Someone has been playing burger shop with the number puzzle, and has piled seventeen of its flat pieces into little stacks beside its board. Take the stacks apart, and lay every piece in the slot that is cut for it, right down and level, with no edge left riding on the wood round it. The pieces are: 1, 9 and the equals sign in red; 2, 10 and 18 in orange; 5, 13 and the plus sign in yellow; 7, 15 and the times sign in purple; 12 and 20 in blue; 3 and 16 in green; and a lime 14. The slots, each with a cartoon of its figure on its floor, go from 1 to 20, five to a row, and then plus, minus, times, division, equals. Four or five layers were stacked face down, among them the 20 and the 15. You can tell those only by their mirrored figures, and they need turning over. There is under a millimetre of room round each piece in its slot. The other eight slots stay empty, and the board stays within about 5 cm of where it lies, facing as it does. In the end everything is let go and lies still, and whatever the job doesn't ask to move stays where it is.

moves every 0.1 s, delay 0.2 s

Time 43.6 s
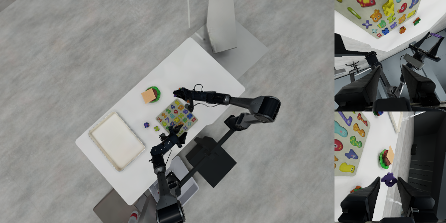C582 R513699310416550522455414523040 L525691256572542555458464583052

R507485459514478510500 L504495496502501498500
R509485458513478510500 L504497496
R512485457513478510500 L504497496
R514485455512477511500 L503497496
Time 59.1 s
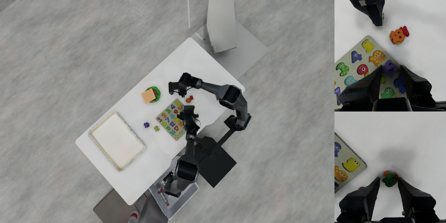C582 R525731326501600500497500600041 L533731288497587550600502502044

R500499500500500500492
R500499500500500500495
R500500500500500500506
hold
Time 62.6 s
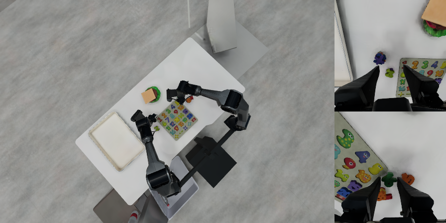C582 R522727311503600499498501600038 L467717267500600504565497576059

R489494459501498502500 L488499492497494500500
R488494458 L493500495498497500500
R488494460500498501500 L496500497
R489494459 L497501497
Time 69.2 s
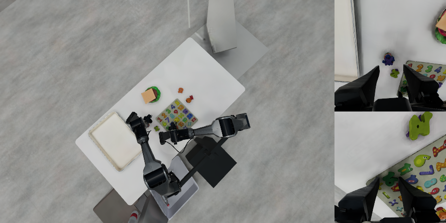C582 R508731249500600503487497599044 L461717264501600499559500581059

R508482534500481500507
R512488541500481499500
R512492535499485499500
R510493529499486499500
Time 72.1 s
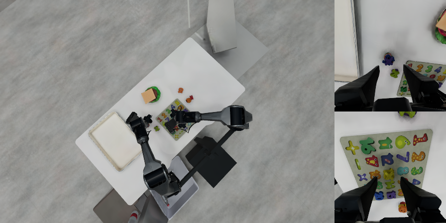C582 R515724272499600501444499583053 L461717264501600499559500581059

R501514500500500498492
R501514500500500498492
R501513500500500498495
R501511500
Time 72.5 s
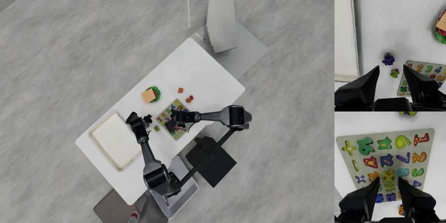C582 R515726272499600501444499583041 L461717264501600499559500581059

R502509500
R502508500
R502507500
R502507500
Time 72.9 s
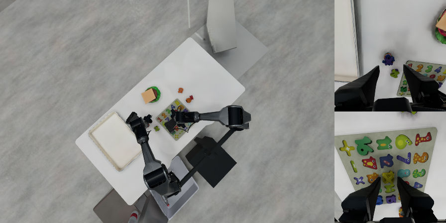C582 R515728272499600500444499583038 L461717264501600499559500581059

R502507500
R501506500
R501503500500500499495
R500501500500500500495
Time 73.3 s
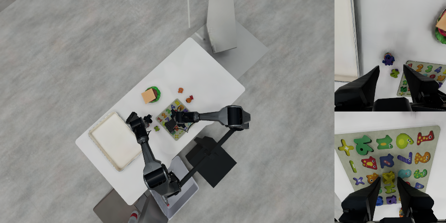C582 R515729272500600500444500583038 L461717264501600499559500581059

R500500500500500500492
R500500500500500500492
R500500500500500500492
R500500500500500500492
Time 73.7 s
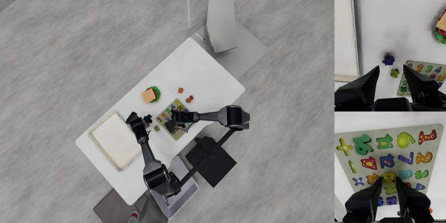C582 R516729272500600500444500583029 L461717264501600499559500581059

R500500500500500500492
R500500500500500500492
R500500500500500500495
R500500500500500500506
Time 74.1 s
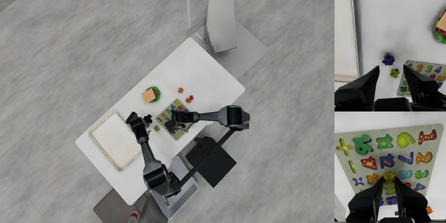C582 R516729272500600500444500583025 L461717264501600499559500581059

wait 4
R500492500500503500500
R500484500500506500500
R499484488500513500500
R497484476499519501500
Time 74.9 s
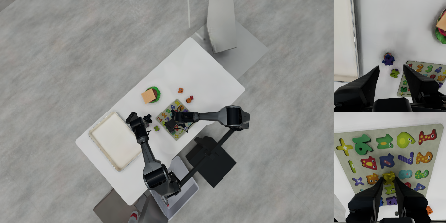C582 R516729272501600500445500583025 L461717264501600499559500581059

R496487464499522501500
R496489456499523501500
R497490467500516501500
R497492467499517501500
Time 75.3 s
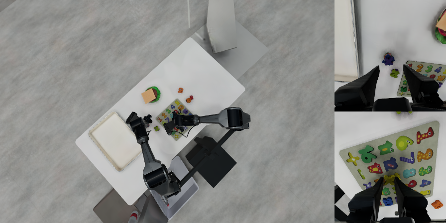C582 R515727265501600500463500593025 L461717264501600499559500581059

R498494467499518500500
R498495472500516500500
R499497473500514500500
R500498476500512500500
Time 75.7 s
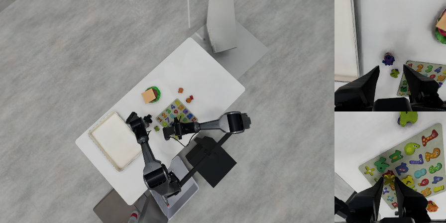C582 R514726255500600500482500598025 L461717264501600499559500581059

R500498477500512500500
R499497480499510499500
R499497485500507499500
R500500489500505500500
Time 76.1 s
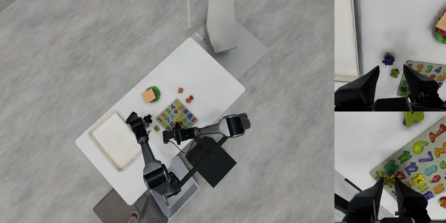C582 R514726248500600500495500600025 L461717264501600499559500581059

R501502491500504500500
R500504492500504500500
R501507492500504500500
R501508492500503500500
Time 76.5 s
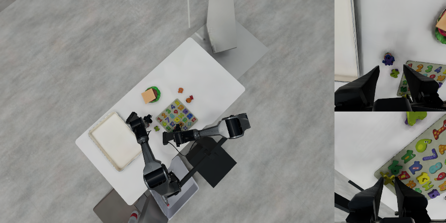C582 R514726245501600500501500600025 L461717264501600499559500581059

R501506493
R501503494
R501501495
R501500496
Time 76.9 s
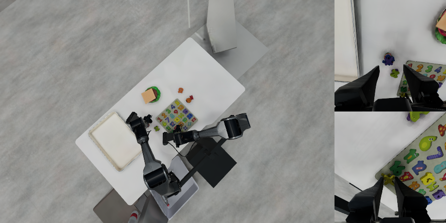C582 R514729244501600500504500600025 L461717264501600499559500581059

R501500496
R501500496
R501500497
hold
hold
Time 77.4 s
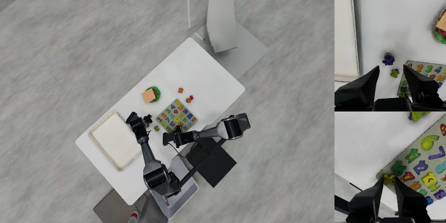C582 R514729243501600500505500600025 L461717264501600499559500581059

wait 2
R499502498500501500500 L499505500500500501495
R499505496500502500500 L499509500500501501495
R499505497 L498514500500502501492
R499504498 L497516501500502501492
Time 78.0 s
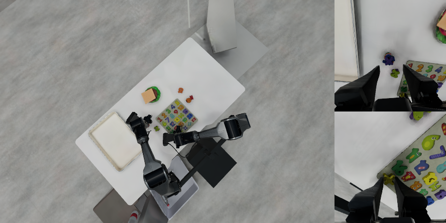C582 R514729242501600500505500600025 L462717263501600499559500581056

R499502500 L497515502500502500492
L498515502500502500492
L498513502500502500492
L499511502500501500494
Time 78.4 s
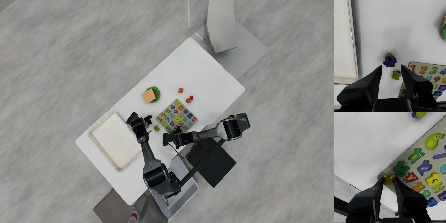C582 R514730242501600500506500600025 L461720263501600498560501580045

R500501500500500500514 L499510502
R500502500 L499510502
R500501499500500500496 L499509502
R500501498500500500492 L499508502
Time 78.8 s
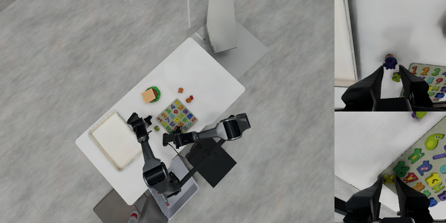C582 R514730242501600500506500600033 L461723263501600498560501580038

R500500496500500500495 L499507502
R500500496 L499506502
R499500497500500500504 L499505501
R499499499 L500505501
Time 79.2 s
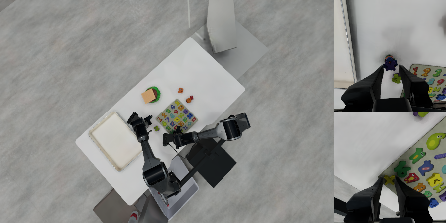C582 R514731241501600500506500600028 L461724263501600498560501580038

L500504501500501501495
R498498500 L500503502500501501495
R498498500 L500502501500501500492
R499498500 L499501500500500500492
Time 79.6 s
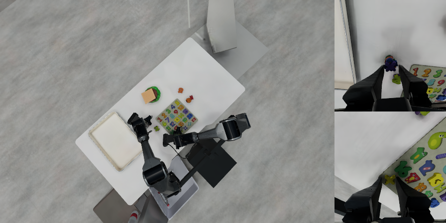C582 R515731241502600500506499600031 L461725263501600498560501580035

R498498500 L500500501501500500492
R499498500 L500500501501500500492
L500500501500500500492
L500500500500500500492
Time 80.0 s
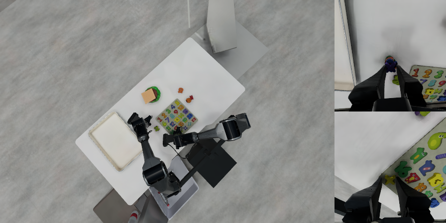C582 R514731241502600500506499600031 L461725263500600498560501580024

L500500500500500500495
L500500500500500500495
L500500500500500500506
L500500500
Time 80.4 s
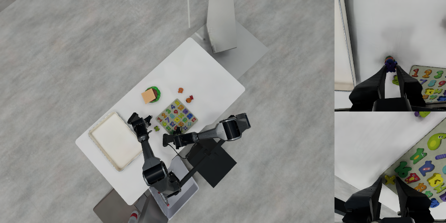C582 R514731241501600500506500600031 L461725263500600498560501580024

hold
hold
R499491500
R499483500
R503481513500503500528
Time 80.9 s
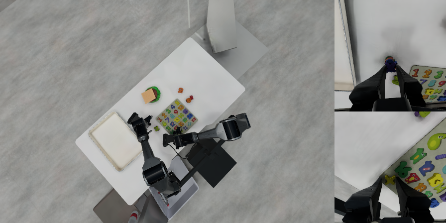C582 R514731241501600500506500600031 L461725263500600498560501580024

R507482527500506500528
R511488538500509500514
R515495545500511499500
R515499543500511499500
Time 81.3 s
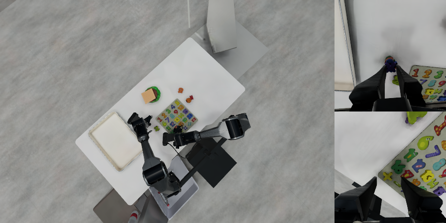C582 R514725244500600500510500600058 L461725263500600498560501580024

R515499541500511500500 L500494500500502500500
R514498541500511501500 L500489500500504500500
R514498541500511501500 L500485500500505500500
R514498542500512501500 L507485501500509500500
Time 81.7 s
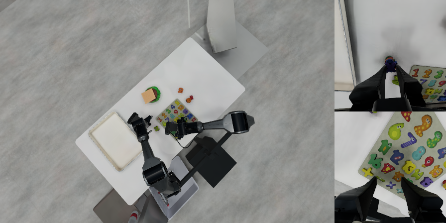C582 R520724258502600500522499597059 L461725263500600498561501579024

R514498543500512501500 L513487502501513500500
R514498542500512501500 L517489502501515501500
R514499541500512500500 L524492502501516501500
R515499542500512500500 L528495500500516500500
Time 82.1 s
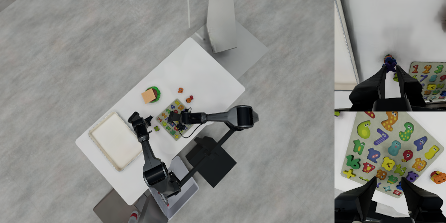C582 R524723272502600500536500593059 L462723263500600498568501573024

R516499541500512500500 L528496500500516500500
R516499541500513500500 L528497501501517501500
R515498542500513501500 L528497501502517501500
R514499539500512501500 L527497501502516501500
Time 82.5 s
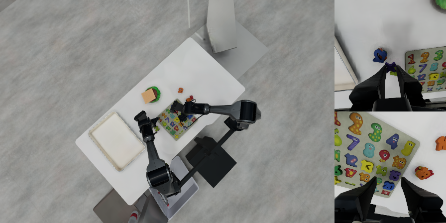C582 R529723285502600500549499587059 L471723262501600496580502560024

R515499539500512501500 L529496500502519501500
R516499539500512500500 L532497500502521501500
R516499534500511500500 L534497500502523501500
R514498528500509500500 L534498500502524501500
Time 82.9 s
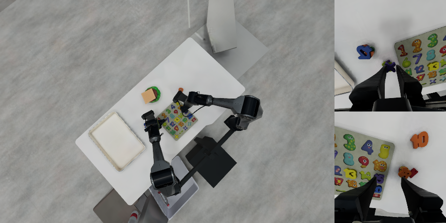C582 R534722299501600499562500579059 L480723262500600497590501543024

R509498516500505500500 L533497500501524501500
R505498507 L532497501501525501500
R503498503 L532497500501525501500
R502498501 L532497499502524501500
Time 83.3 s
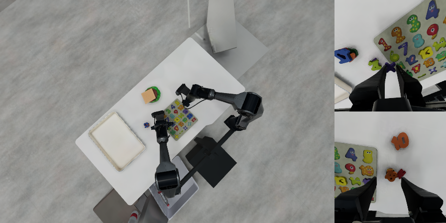C582 R537722307501600499569500572059 L492724261500600497598501518024

R502499501 L532498499502524500500
L533498499502524500500
R502501500 L533498499502524500500
R502501500 L534498500502524501500
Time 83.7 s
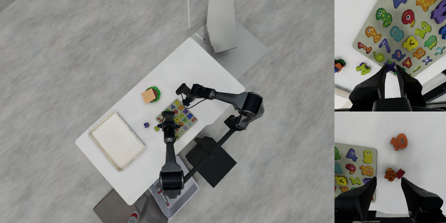C582 R537722307501600500569500572059 L502725260499600497600500491024

R502501499 L535497500502524501500
L536498500501524500500
L536499499501525500500
L534499499501523500500
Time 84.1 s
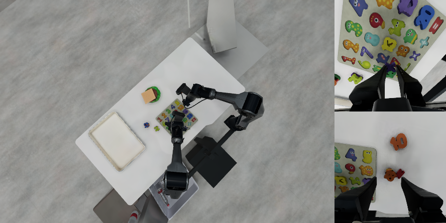C582 R538722307501600500569500572059 L513725259499600498594500465024

L524499500501516501500
L521501501501514501500
L519501501501513500500
L519501501501513500500
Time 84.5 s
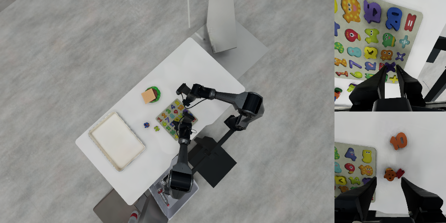C582 R538722307501600500569500572059 L523726258499600498583500444024

L517501501501512500500
L513503502501509500500
L509504503502508500500
L507505503502507500500
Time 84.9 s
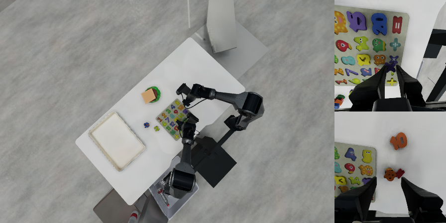C582 R538722307501600500569500572059 L528727257498600498575500434024

L506506502501506500500
L506508500500506500500
L505507498500505501500
L504505498500503500500
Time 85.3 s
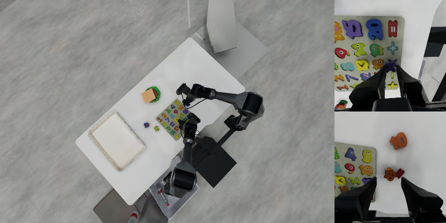C582 R538722307501600500569500572059 L530728258499600500571501429024

L502503499
L501501499
hold
hold
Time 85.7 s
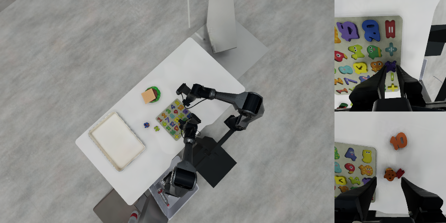C582 R538722307501600500569500572059 L531730257499600500569501427024

R500500500500514500495 L501503498498501502500
R500500500500528500495 L502506497497502503500
R500500501499538500492 L502506498498501503500
R500500501499542500494 L501503500
R502505498499531500500
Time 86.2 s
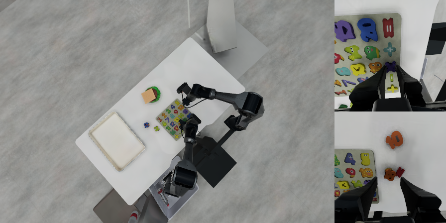C582 R538722307501600499581500559053 L531731256497600499567501426024

R503510496500520501500 L501499502
R504512496500511500500 L501499501
R501508498501506501500 L501499501
R498506499 L501499502500500500514
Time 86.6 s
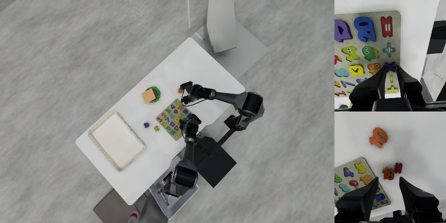C582 R540724306502600499596499529049 L531732256496600498567501426024

R497508500 L501499502
R497508500 L501499501500500500496
R498508500 L501499498500500500492
R499509500 L502500497499500500495
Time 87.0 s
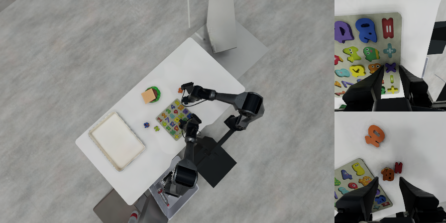C582 R540725306501600499597500525049 L531732257496600499567502426034

R499509500 L502500496
R499509500 L502500496
R499508500 L501500497500500500504
R500507499 L499500498
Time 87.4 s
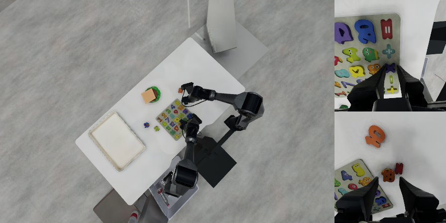C582 R539726306500600499597500525049 L532732257496600499567502426027

R500506499500499499495 L499500498
R500506499500499499495 L499500498
R500504500500499499492 L499500498
R500503500500499499492 L499500498
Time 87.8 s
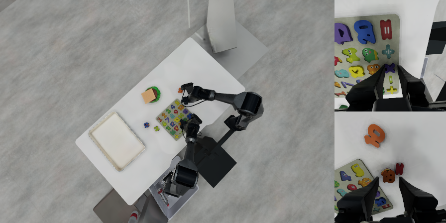C582 R540727306500600499597500525046 L532732257496600499567502426030

R500501500500499500492
R499500501500500500492
R499499501500500500492
R500499501500500500492
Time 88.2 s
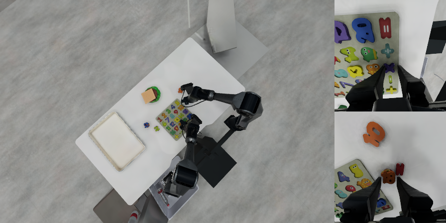C582 R540728306501600499597499526035 L532732256496600498567501426030

R500499501500500500492
R499499500500500500495
R499499501500500500495
R500499500500500500506
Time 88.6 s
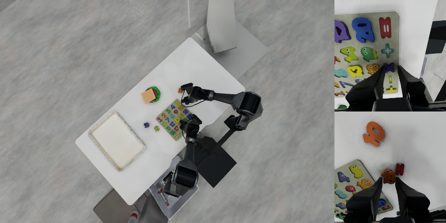C582 R540728306501600499597499526029 L532732256496600498567501426030

R499499501
hold
hold
hold
